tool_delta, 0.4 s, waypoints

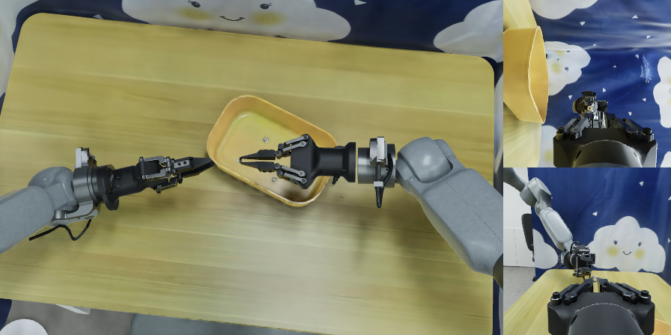R -10 1157 369, -99 13 6, 5 -4 100, 10. L -78 1154 363, 97 -19 17, -20 -98 2, 21. Camera 1333, 0 96 29, 100 0 0

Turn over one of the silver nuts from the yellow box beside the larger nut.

R510495503496510503494 L496500512495500498501
